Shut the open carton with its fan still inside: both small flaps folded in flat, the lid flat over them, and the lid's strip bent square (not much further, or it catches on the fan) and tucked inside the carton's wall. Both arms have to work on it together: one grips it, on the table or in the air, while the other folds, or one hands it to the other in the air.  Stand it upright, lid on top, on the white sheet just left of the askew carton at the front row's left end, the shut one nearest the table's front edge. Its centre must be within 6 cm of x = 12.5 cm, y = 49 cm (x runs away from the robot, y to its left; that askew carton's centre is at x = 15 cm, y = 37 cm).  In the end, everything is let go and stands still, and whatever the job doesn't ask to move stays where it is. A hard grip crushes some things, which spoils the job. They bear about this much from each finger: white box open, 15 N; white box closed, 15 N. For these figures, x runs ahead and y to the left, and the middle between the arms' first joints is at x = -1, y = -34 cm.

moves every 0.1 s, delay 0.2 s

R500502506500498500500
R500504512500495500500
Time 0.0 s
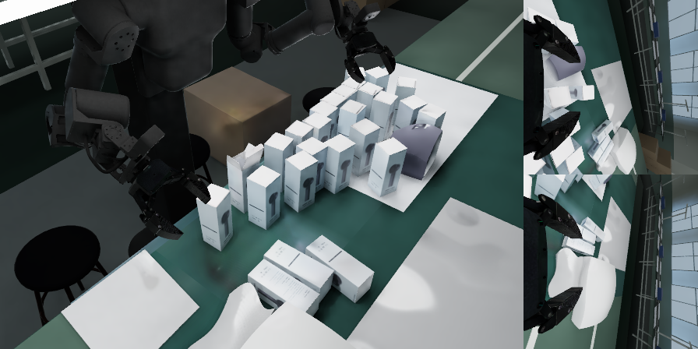C541 R468676408574557465458500409106e379665491 L592676554537558428410502456105e492667607

R500508520500492501500
R499511524500491501500
R500513530501489501500
R500515533501488501500e469479508
R499515533501488501500e467476505
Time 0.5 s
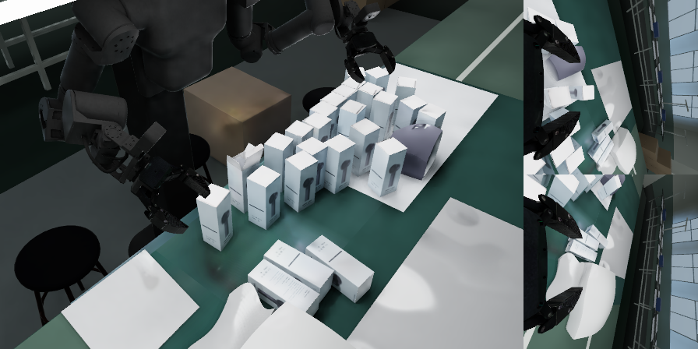C541 R469678416578557474469499405106e374662495 L592676554537558428410502456105e492667607

R496517532500488503500
R498516533500487502500
R499515535501487501500
R498516533501488502500
R499515534501487502500e480480493
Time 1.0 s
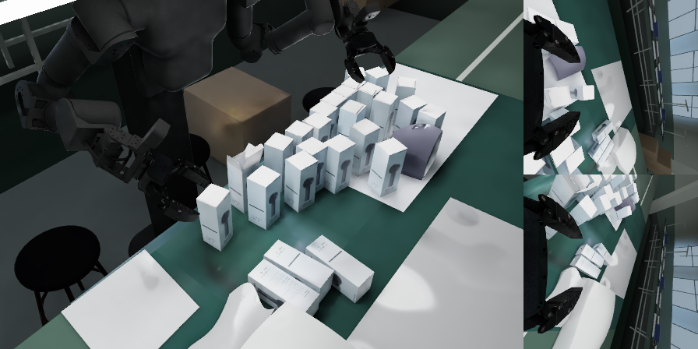C541 R470684432581557491491498400106e362653499 L592676554537558428410502456105e492667607

R500515534501487501500e481480491
R498516534500487501500
R499515534501487501500
R499515535501487502500
R499514534500487502500
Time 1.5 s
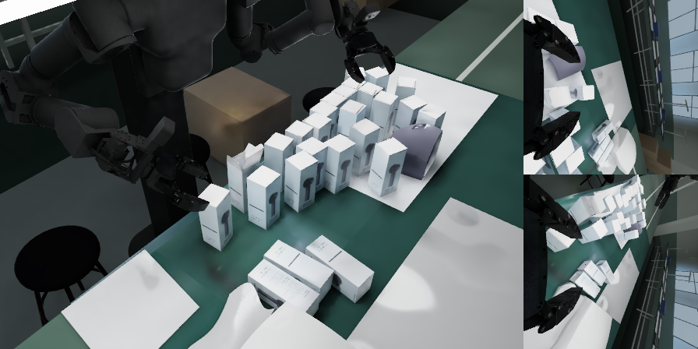C541 R470691449580559510513498401106e354645497 L592676554537558428410502456105e492667607

R500513535501487501500
R500514534501487501500
R499514534501487501500
R499513534501487501500
R500513534500487501500
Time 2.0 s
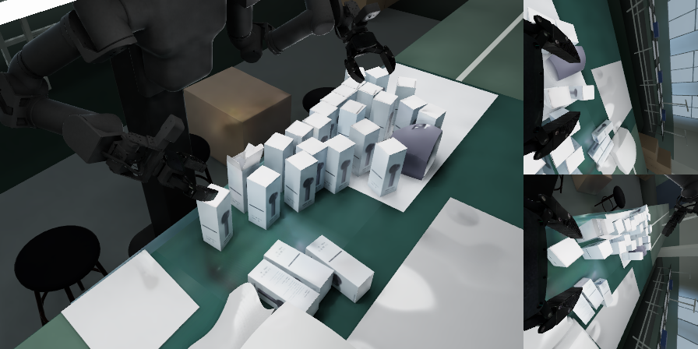C541 R471698467574560529538499407106e351642491 L592676554537558428410502456105e492667607

R500513534500487501500
R500512534501487501500
R500511531501488500500
R501509526500490500500
R500508521500492501500
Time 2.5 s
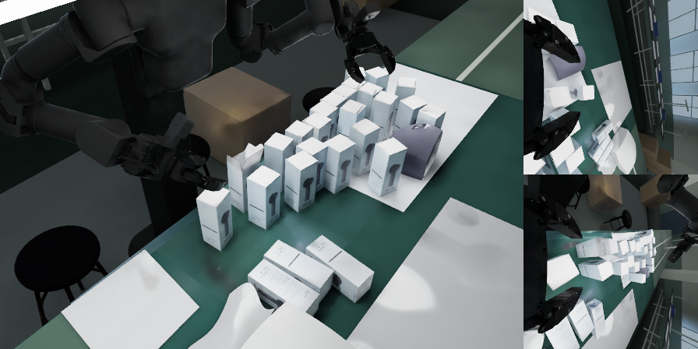C541 R471703481566561544555499417106e351641485 L592676554537558428410502456105e492667607

R500504513500495500500
R500504510500496500500
R500504510500496500500
R500504511501496500500
R500503509500497500500
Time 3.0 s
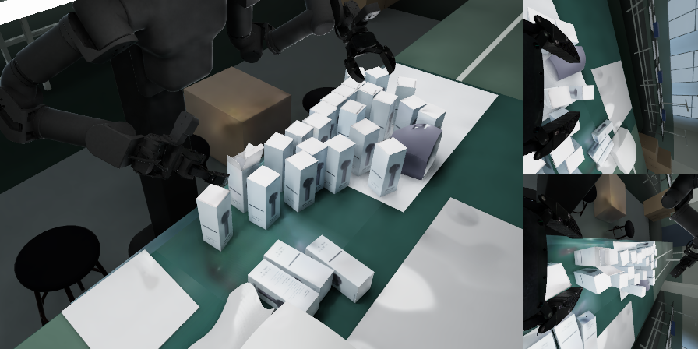C541 R471706489561561550564499423106e353643481 L592676554537558428410502456105e492667607

R500503507500497501500
R500502507
R501502506500498500500
R500502506500497500500
R500502505
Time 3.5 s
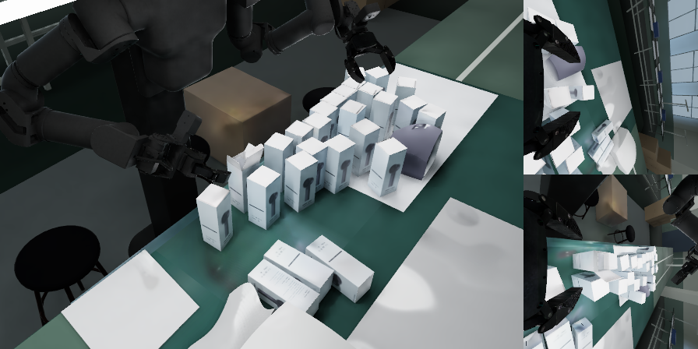C541 R471708493558562553568500426106e354644480 L592676554537558428410502456105e492667607

R500501503
hold
hold
hold
R504507504500500500488 L494502498500502500460
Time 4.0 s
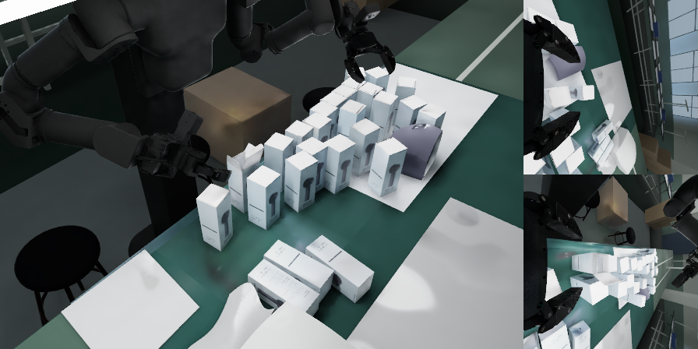C541 R471708495557562555569500428106e354645479 L592676554537558428410502456105e492667607

R509514508500501500488 L488503497501505500460
R514518513501501500479 L480506495501507500460
R517521517501500500484 L476507494501509500460
R518520517500500500487 L470509492501511501460e483492518
R517517517500500500494 L468510492502512500460e483489521
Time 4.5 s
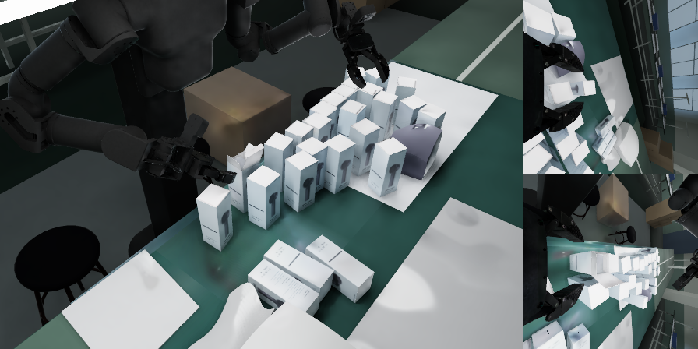C541 R475714498557562554569500428090e358648480 L587677552532559425407503463065e489666609

R513513515501500500495 L467511493503512500460
R511512514 L466511492503512500471
R509510511 L466510491502512500484
R508508509 L465511491502512501495e487488517
R506506506 L466511491502512501500e489486520
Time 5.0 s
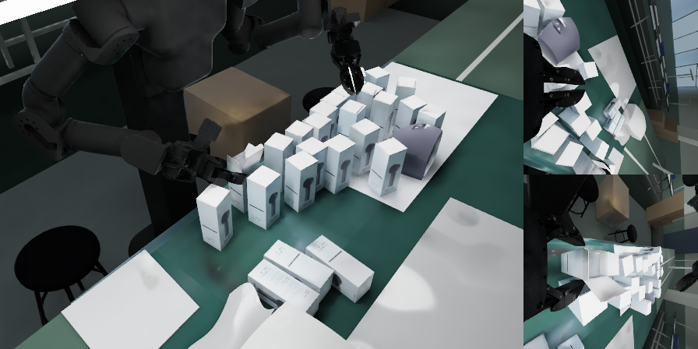C541 R482722505557562554569500428079e364655483 L571682548516561422401505484007e481662616

R505504504 L466511493502513500500
R502502502500500500487 L466510492502513500500
R501501501500500500487 L466510492502513501500
R500500500500500500490 L466510491502513500500e496487516
L466510491502512500500e497486516
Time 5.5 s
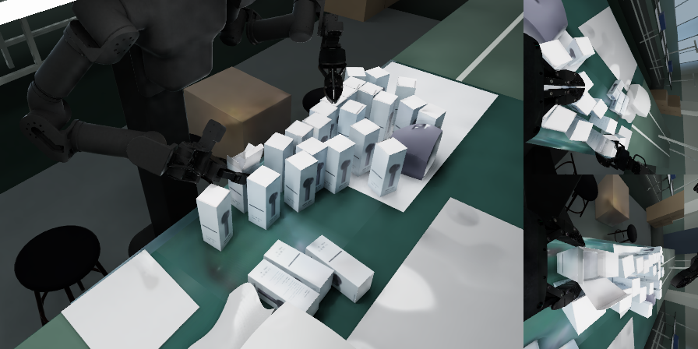C541 R484724507557562554569500428073e366657484 L554687544498563423400504506002e476657623

R499498502 L465511492503513501500
R498496503 L466510491502513501500
R495496506 L466510491502513500500
R493498508 L465510492502512500500
R492499509 L465509492502513500500
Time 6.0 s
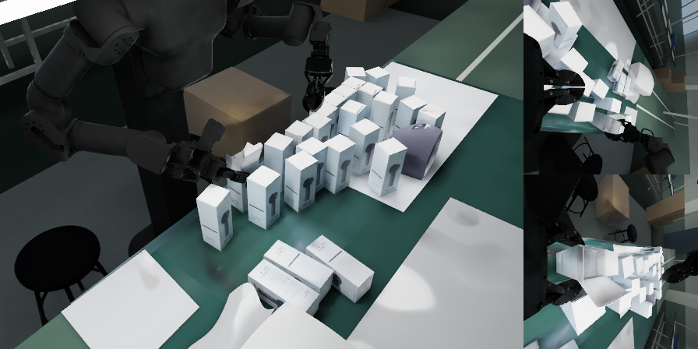C541 R483723508557562554569500428068e366656484 L538691540482566427404504527002e475652628

R491499510 L465509491502513500500
R493501508 L466509491502513500500
R495504506 L465509491501513501500
R497503503 L465509491501513501500
R497503502 L466510492502513500500
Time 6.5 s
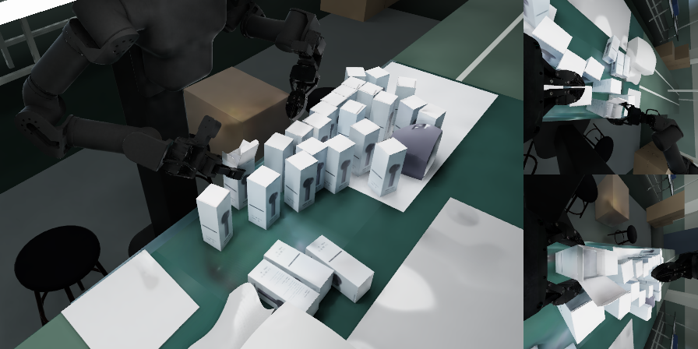C541 R481723511557562554569499428068e363654485 L521696535467568435412503548002e475650631

R497502502 L468508492502512500500
R497502502 L472506493501510501500
R497502502 L478505494501508500500
R497502502 L488503497501505500500
R498502502 L490501497500504500500
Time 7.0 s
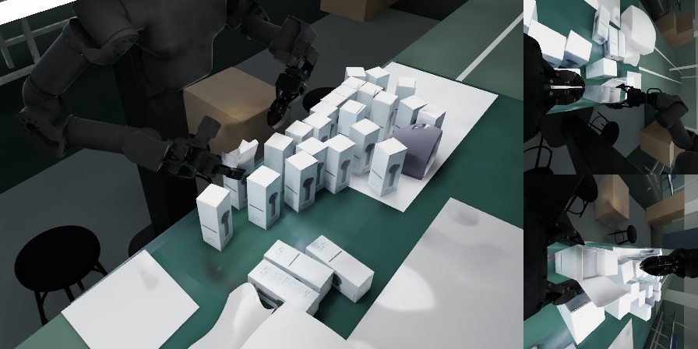C541 R481724511557562554569499428068e363654485 L506700532455570444423501564002e478649632

R498502502 L490502497500504500500
R498501501 L490503497500504500500
R498501501 L492502497500503500500
R499501501 L493502498501503500500
L494502499
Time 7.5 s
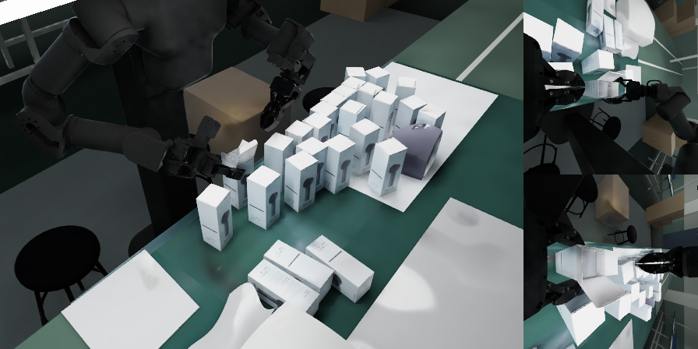C541 R480724512557562554569499428068e363654485 L501702531451570448428501569002e480649632

L495501499500502500500
L495501499500502500500
L495501499
L496501499500502500500
L498500499e506499501
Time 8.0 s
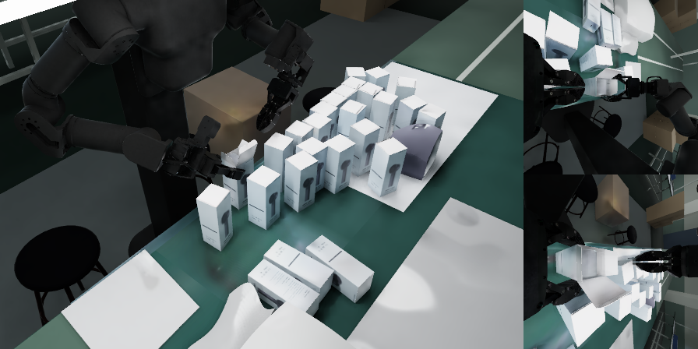C541 R480724512557562554569500428068e363654485 L498702530449570450430500571002e481649632

hold
hold
hold
hold
L495505495
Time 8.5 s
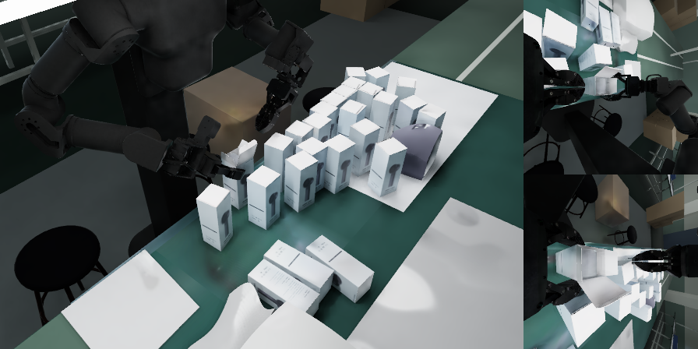C541 R480724512557562554569500428068e363654485 L497702530449570451431500572002e482649632

L490509489500499500500
L484513484
L480515481
L478510480
L477505479
L478501478
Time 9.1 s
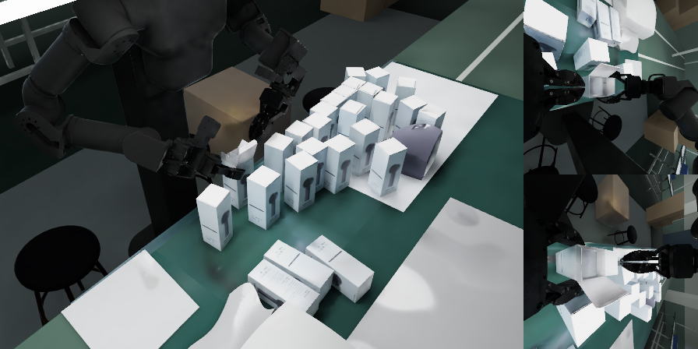C541 R480724512557562554569500428068e363654485 L491708524449571451430500572002e481652629

L478499478
L480489479
L481479480
L480475479
L478476477
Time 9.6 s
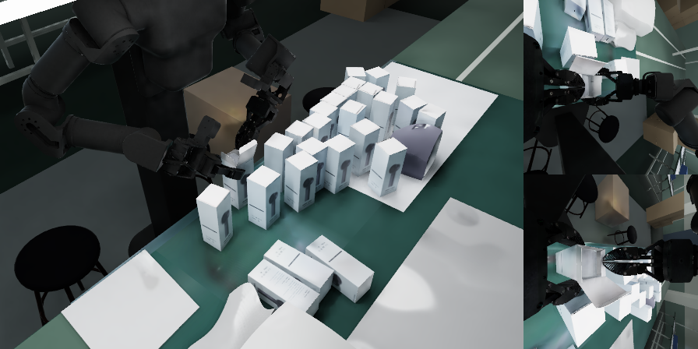C541 R480724512557562554569500428068e363654485 L481708514449571451430499572002e478657623

L476485476
L476494476
L484506485
L491514492
L504514504
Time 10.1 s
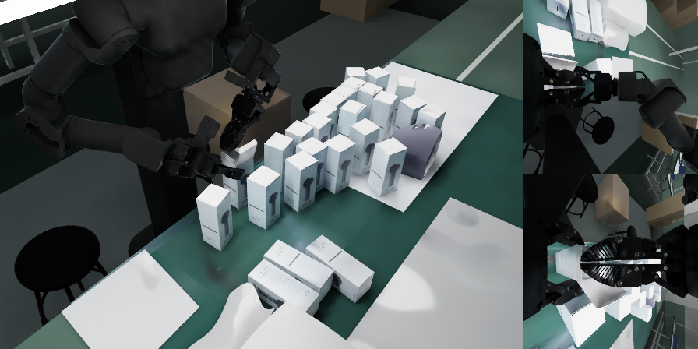C541 R480724512557562554569500428068e363654485 L471701504449571451430500572002e475662616

L511509512
L519513518
L519517519
L516497514
L512476508
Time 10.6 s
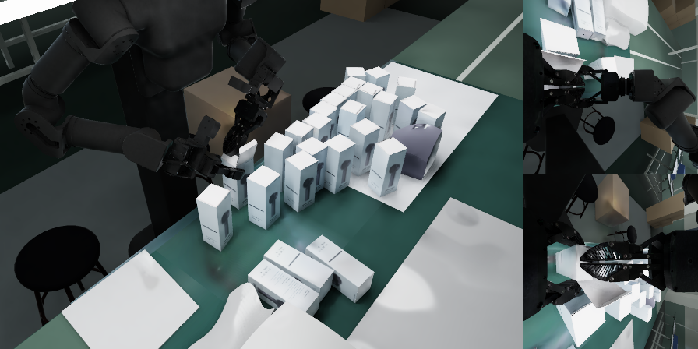C541 R480724512557562554569500428068e363654485 L474707507448570450431500572002e477661618

L513459496
L517456491
L520461485
L521470483e533513478
L524484479e539511477
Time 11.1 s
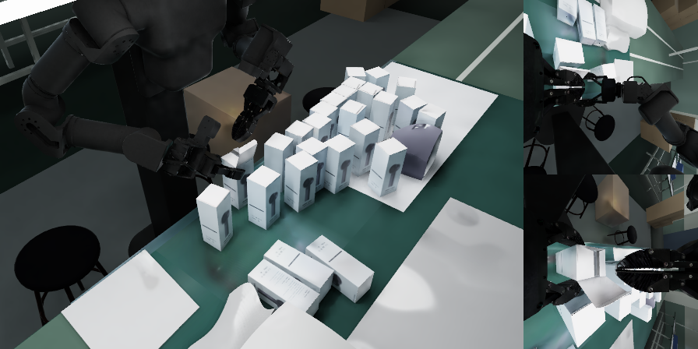C541 R480724512557562554569500428068e363654485 L481694509448571452431498572002e482662616

L525493476
L523508478
L519516480e521502487
L507521494501499500505e513497503
L497521506502500500505
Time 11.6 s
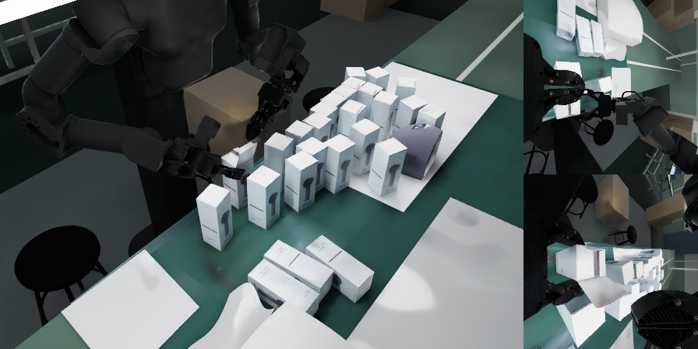C541 R480724512557562554569500428068e363654485 L492690498449570450430500572002e494667606

L485512514503501503518
L483503517504500504517
L483502517504500504533
L484507516505500505525e501494512
L485517514506500505537e502495510
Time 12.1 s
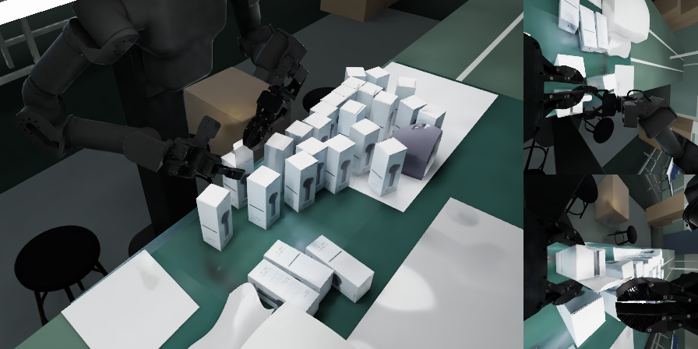C541 R480724512557562554569500428068e363654485 L489696502447571453430495571018e495665609

L486522511505500505526
L486525509505500505533
L489524507505500504522
L486518505502501503532
L483514505500500501524
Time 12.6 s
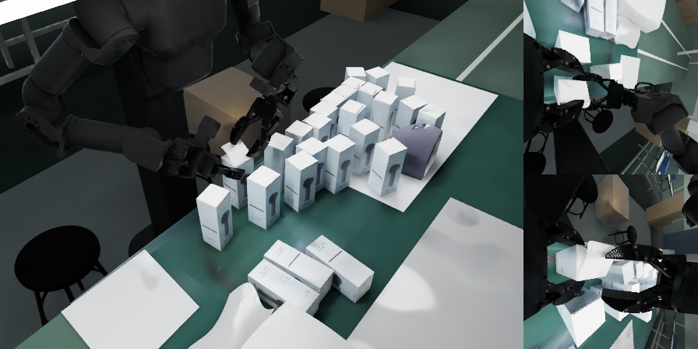C541 R480724512557562554569500428068e363654485 L482705508441570459431483570065e494663613

L485514506500500501516
L489515506500500501506
L499508505501500501487
L505499504501500500486
L508497500500500499489
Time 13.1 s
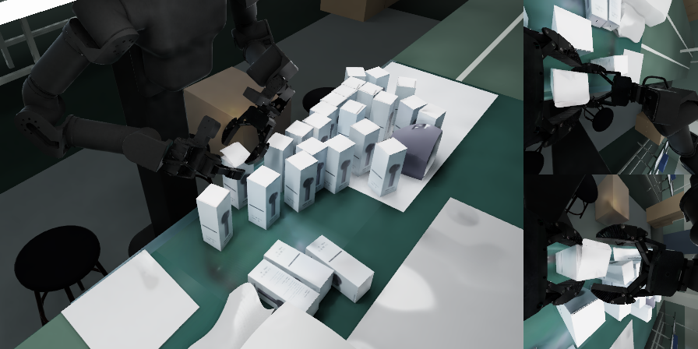C541 R480724512557562554569500428068e363654485 L477712510440569460431481570092e490663615

L506499497500500500495
L506500496
L505500496
L504500496
L503500497
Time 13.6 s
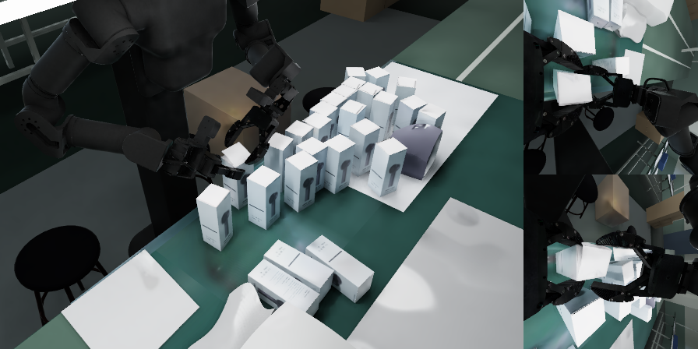C541 R480724512557562554569500428068e363654485 L479712510440569461432480570080e492663615

L502499498
L501499498
L498500501
L495500504
L495486504496500497500
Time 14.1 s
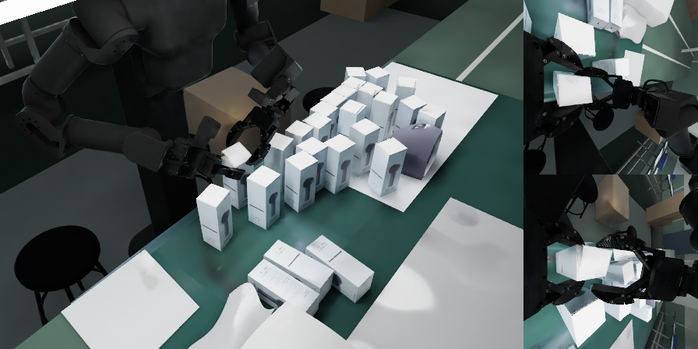C541 R480724512557562554569500428068e363654485 L480712509440569461432480570080e492663614

L499473502493500493500
L502480498494500494500
L504493496496500497500
L506499496498500497500
L505500497498500498500
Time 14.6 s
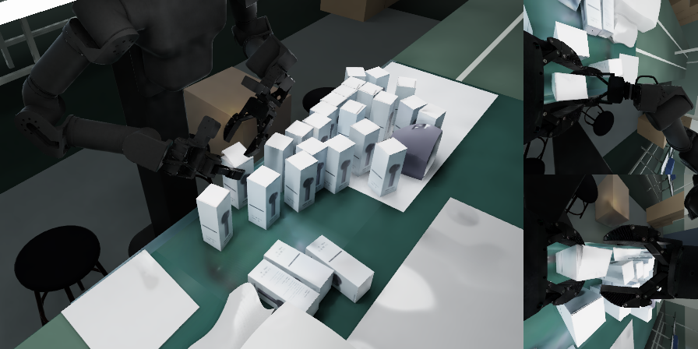C541 R480724512557562554569500428068e363654485 L479705509444570456431490571080e490661618

L504499496498500498500
L504500497
L504500497499500498500
L504500497498500498500
L502500498
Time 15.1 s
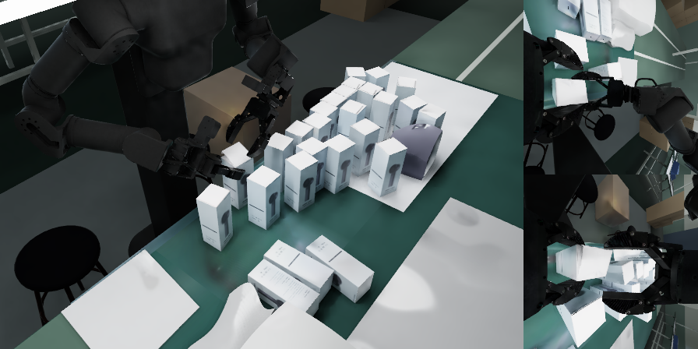C541 R480724512557562554569500428068e363654485 L481705508447571453430494571080e491661618

hold
hold
hold
L500503501
L500504501
L500505501499500499500
